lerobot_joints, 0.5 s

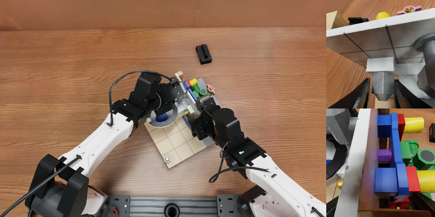R joints 29 63 28 -1 0 1, 294 -82 141, 70 40 -59, 48 -87 -1, 68. L joints -28 89 57 -10 12 33, 358 5 159, 52 -54 -66, -84 -47 -28, 28. Camera 25 33 888, 36 0 -93, 0 -100 0
{"right_j1.pos": 29.2, "right_j2.pos": 63.3, "right_j3.pos": 28.4, "right_j4.pos": -0.9, "right_j5.pos": -0.2, "right_j6.pos": 1.0, "right_grip.pos": 73, "left_j1.pos": -28.2, "left_j2.pos": 89.5, "left_j3.pos": 57.2, "left_j4.pos": -10.1, "left_j5.pos": 12.2, "left_j6.pos": 32.6, "left_grip.pos": 30}

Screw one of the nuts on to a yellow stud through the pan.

{"right_j1.pos": 29.2, "right_j2.pos": 57.5, "right_j3.pos": 28.4, "right_j4.pos": -8.5, "right_j5.pos": 0.2, "right_j6.pos": 1.2, "right_grip.pos": 74, "left_j1.pos": -26.7, "left_j2.pos": 83.1, "left_j3.pos": 56.5, "left_j4.pos": -16.3, "left_j5.pos": 13.6, "left_j6.pos": 33.5, "left_grip.pos": 30}
